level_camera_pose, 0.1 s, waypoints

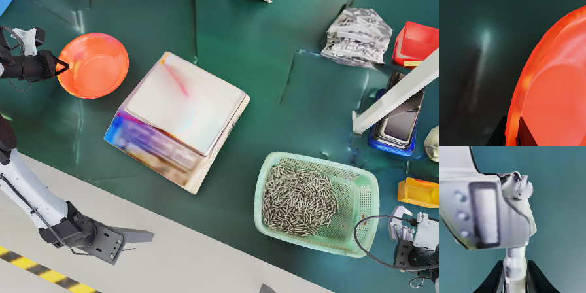R 472 833 -36, 19 97 11, 94 -15 -29, 18. L -455 807 482, 41 78 47, 88 -47 1, 7. Camera 875, 0 96 28, 100 0 0
R618708241519597511594485471018 L386702370541578547588453501007

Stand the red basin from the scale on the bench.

R615713238514599508595489471000 L386709368543579543587451504000
